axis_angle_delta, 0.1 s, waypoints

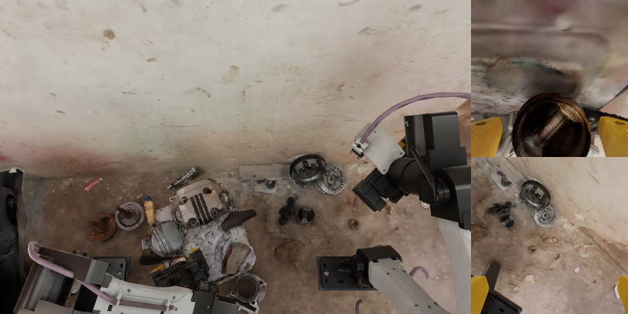R 186 -321 257, 42 3 -91, 66 -70 28, 94. L 27 109 18, 52 27 -81, -44 90 2, 70. Camera -27 -47 893, 35 2 -94, 0 -100 -2

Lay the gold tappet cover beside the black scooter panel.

right position: 0.0 0.0 0.0; rotation: 1.00 0.05 -0.03 0.3
left position: -0.1 0.0 0.0; gripper: 0.4
